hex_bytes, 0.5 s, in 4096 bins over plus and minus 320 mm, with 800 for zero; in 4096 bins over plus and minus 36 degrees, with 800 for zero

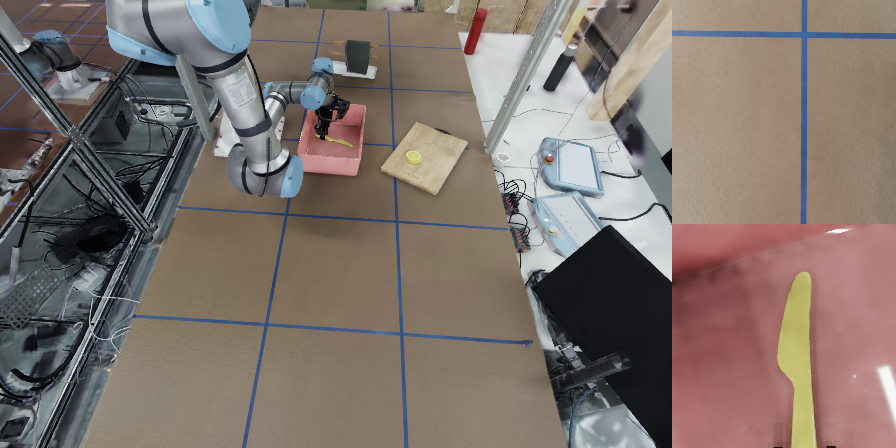R -42 981 1141, 0 100 0, -38 0 -92, 33. L 91 767 1949, 2 100 -4, -6 -3 -100, 87. Camera 1006, 1 82 57, 100 -1 0

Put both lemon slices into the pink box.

8737FC6E98008008009E7800800800800800800014
